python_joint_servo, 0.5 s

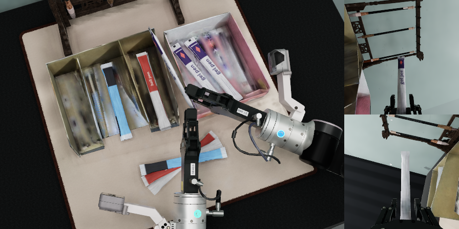R joints 27 47 -60 -85 124 9 38, 485 -76 171, 58 79 18, 26 2 -96, 34. L joints -4 9 55 -85 -94 -35 -20, 448 -63 162, 93 -29 23, -26 -4 97, 17. Camera 179 49 1000, 31 -9 -95, -28 -96 0
right.servo_j([0.471, 0.829, -1.040, -1.481, 2.165, 0.161, 0.664])
right.gripper.move(0.034)
left.servo_j([-0.073, 0.154, 0.961, -1.487, -1.639, -0.616, -0.342])
left.gripper.move(0.017)

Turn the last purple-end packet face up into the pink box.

right.servo_j([0.616, 0.899, -1.072, -1.427, 1.977, 0.328, 0.681])
right.gripper.move(0.035)
left.gripper.move(0.012)
